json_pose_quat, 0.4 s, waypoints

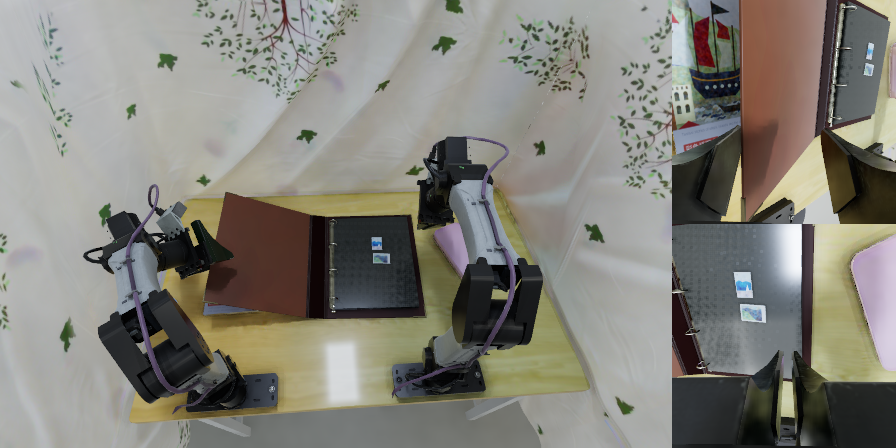R 319 -232 170, 42 12 -90, -10 -98 -17, 8. L 271 259 150, 56 -52 -64, -3 -79 61, 70. Camera -169 -17 908, 56 -1 -83, -6 -100 -3
{"right": {"position": [0.319, -0.232, 0.170], "rotation": [0.075, -0.973, 0.069, -0.208], "gripper": 0.008}, "left": {"position": [0.271, 0.259, 0.150], "rotation": [0.313, 0.903, 0.081, 0.284], "gripper": 0.070}}

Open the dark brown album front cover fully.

{"right": {"position": [0.324, -0.257, 0.057], "rotation": [0.088, -0.969, 0.033, -0.227], "gripper": 0.000}, "left": {"position": [0.268, 0.275, 0.074], "rotation": [0.301, 0.907, 0.067, 0.287], "gripper": 0.078}}
